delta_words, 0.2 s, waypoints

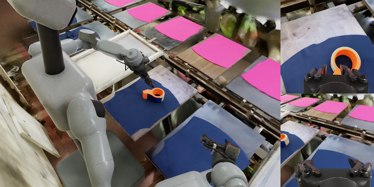R 345 749 398, 25 58 78, 95 2 -32, 89. L 86 895 864, 44 89 12, 30 -2 -95, 38. Camera 997, 0 75 66, 100 -1 0

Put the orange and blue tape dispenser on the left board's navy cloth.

L right 27 down 44 away 8 tipaway 1 tipleft 1 open 1
